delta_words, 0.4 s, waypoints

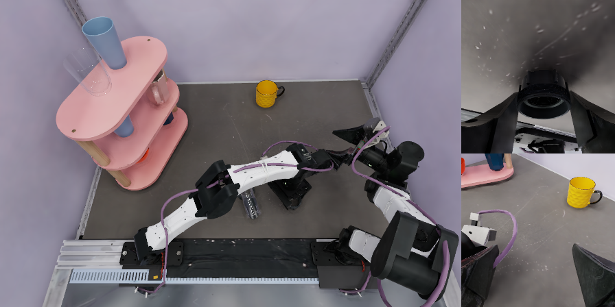R 285 654 405, -76 0 65, 65 2 76, 88. L 186 831 278, 0 100 0, 82 0 58, 57. Camera 854, -3 87 49, 100 4 0

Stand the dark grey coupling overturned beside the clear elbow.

R right 0 tipaway 0 open 1 L left 2 down 1 away 1 tipaway 0 open 32
